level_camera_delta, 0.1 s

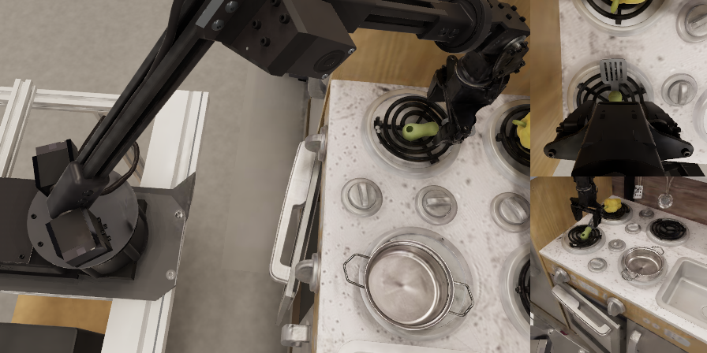R 216 499 290, 1 100 1, 0 1 -100, 51. Camera 567, 0 92 39, 100 0 0

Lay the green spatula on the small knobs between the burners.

R500503501500500501500
